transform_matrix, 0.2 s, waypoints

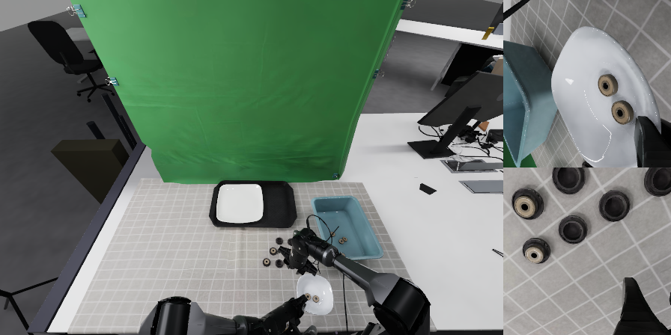R 220 -113 103, -3 2 -100, -58 -81 0, 29. L 106 -124 84, 40 -64 -66, -37 55 -75, 3. Camera -48 33 923, 69 1 -72, 0 -100 -2
right matrix: 0.812 -0.582 -0.034 0.220 -0.582 -0.813 0.019 -0.113 -0.038 0.005 -0.999 0.103; gripper: 0.029
left matrix: -0.840 -0.371 0.396 0.106 -0.542 0.549 -0.636 -0.124 0.019 -0.749 -0.663 0.084; gripper: 0.003

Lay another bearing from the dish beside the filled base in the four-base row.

right matrix: 0.685 -0.725 -0.079 0.187 -0.722 -0.689 0.064 -0.132 -0.101 0.013 -0.995 0.116; gripper: 0.028
left matrix: -0.840 -0.370 0.397 0.106 -0.542 0.549 -0.636 -0.124 0.017 -0.749 -0.662 0.084; gripper: 0.000
